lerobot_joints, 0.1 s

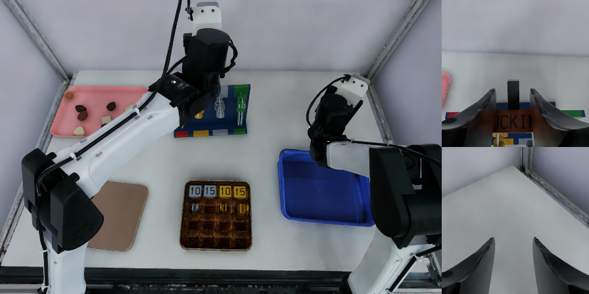R joints 4 114 58 46 41 7, 518 -370 139, 80 -59 -11, -60 -80 0, 37. L joints -38 123 115 -10 -40 -11, 538 20 292, 97 6 -23, 6 -100 0, 37. Camera 27 -23 737, 49 1 -87, 1 -100 0
{"right_j1.pos": 4.3, "right_j2.pos": 114.0, "right_j3.pos": 58.0, "right_j4.pos": 46.2, "right_j5.pos": 41.0, "right_j6.pos": 7.2, "right_grip.pos": 41, "left_j1.pos": -38.3, "left_j2.pos": 123.1, "left_j3.pos": 115.2, "left_j4.pos": -10.0, "left_j5.pos": -40.0, "left_j6.pos": -10.9, "left_grip.pos": 41}

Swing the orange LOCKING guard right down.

{"right_j1.pos": 4.3, "right_j2.pos": 114.1, "right_j3.pos": 58.0, "right_j4.pos": 46.2, "right_j5.pos": 41.0, "right_j6.pos": 7.2, "right_grip.pos": 42, "left_j1.pos": -37.6, "left_j2.pos": 124.9, "left_j3.pos": 117.4, "left_j4.pos": -9.0, "left_j5.pos": -39.2, "left_j6.pos": -10.0, "left_grip.pos": 39}
